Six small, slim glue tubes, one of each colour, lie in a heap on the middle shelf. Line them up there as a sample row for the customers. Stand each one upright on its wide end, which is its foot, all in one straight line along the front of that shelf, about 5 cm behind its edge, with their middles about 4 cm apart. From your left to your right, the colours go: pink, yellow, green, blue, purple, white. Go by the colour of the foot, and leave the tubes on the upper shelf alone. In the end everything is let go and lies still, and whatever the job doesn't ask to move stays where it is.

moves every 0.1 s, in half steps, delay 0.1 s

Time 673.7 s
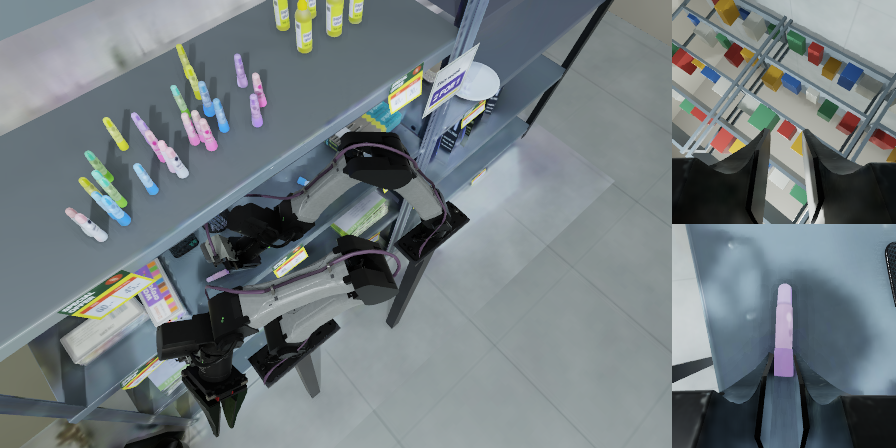C561 R428738344425558469451484586015 L445709254484571431568558544026

R503504500
R503504500
R501504501
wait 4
R501500501500500500514 L490518521514506500500
R501502501500500500509 L482536541528514499500
R507480504500502494507 L473548563538522498500
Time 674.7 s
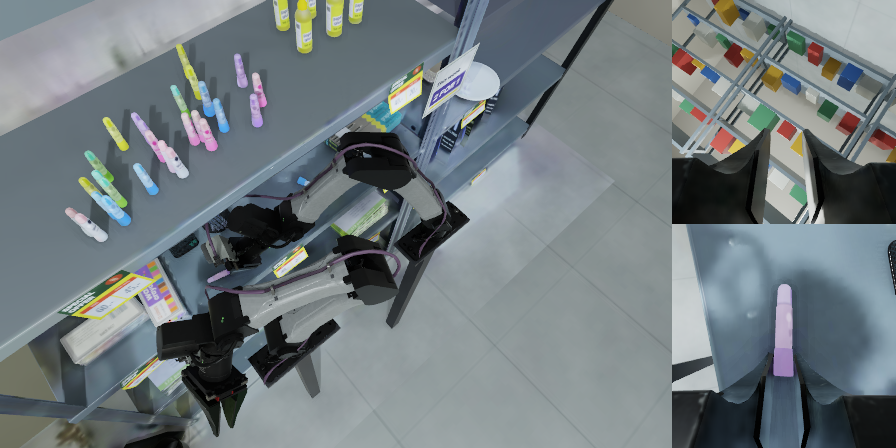C561 R428738344425558468451484586020 L444710255483572432568558545026

R516460510501504490500 L469554578545528496500
R525438526498512493500 L473548580544526495540
R532418545497518494500 L480542575542522494540
R532398556496524501500 L483536572539520494535
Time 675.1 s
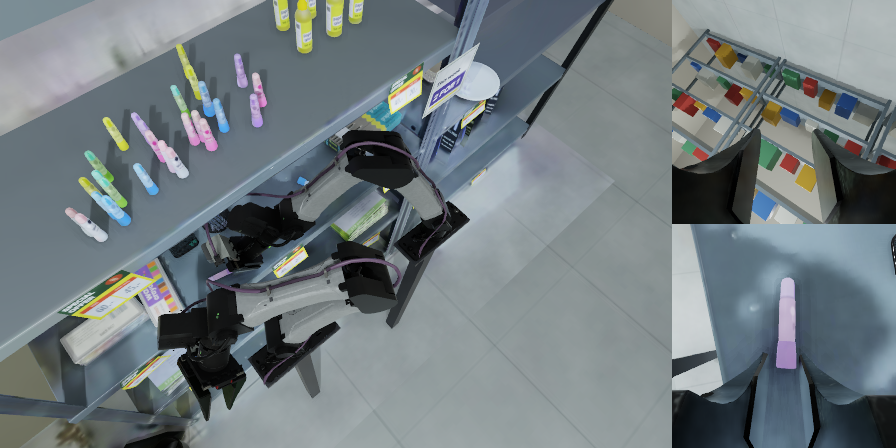C561 R430737345427561469451485586024 L439716263476582447574551544053

R522416549496522504500 L490524554530514495512
R531434563496526501500 L488518555528514497507
R541448573496528499500 L487516560531516497500
R554448585497532497500 L484520568535518495500
